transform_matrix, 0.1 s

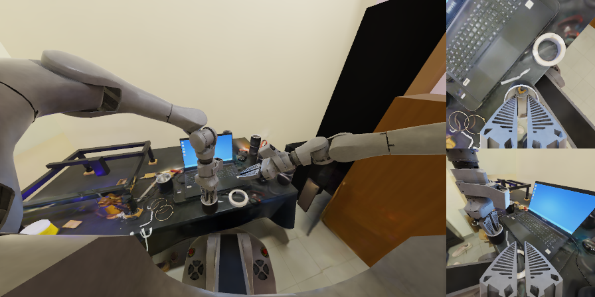R 251 -68 168, 28 74 -61, 94 -35 0, 18. L 176 96 78, 0 1 -100, -57 -82 0, 24. Base. Camera -236 26 613, 86 0 -51, 0 -100 -1
right matrix: 0.213 0.937 0.277 0.251 0.575 -0.350 0.740 -0.068 0.790 0.001 -0.613 0.168; gripper: 0.018
left matrix: 0.825 -0.566 -0.001 0.176 -0.566 -0.824 0.006 0.096 -0.004 -0.004 -1.000 0.078; gripper: 0.024
base: 0.000 0.000 0.000

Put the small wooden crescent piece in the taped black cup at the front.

right matrix: 0.214 0.937 0.278 0.251 0.574 -0.351 0.740 -0.068 0.790 0.001 -0.613 0.169
left matrix: 0.838 -0.545 -0.003 0.180 -0.545 -0.838 0.004 0.103 -0.005 -0.001 -1.000 0.109; gripper: 0.020
